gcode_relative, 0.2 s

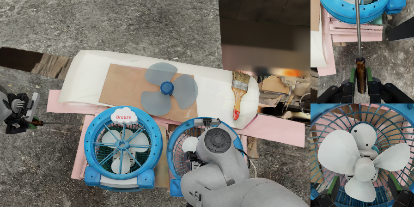R 372 -150 141, 11 -4 -99, 17 -98 6, 86. L 383 431 284, 0 -30 -95, -100 0 0, 19. Camera 78 -7 1261, 39 5 -92, 12 -99 0

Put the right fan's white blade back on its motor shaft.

T1 G91 G1 X-4.5 Y5.0 Z41.5 A-0.1 B0.3 C0.3 S85.6
T2 G91 G1 X0.0 Y0.0 Z0.0 A0.0 B0.0 C0.0 S0.3
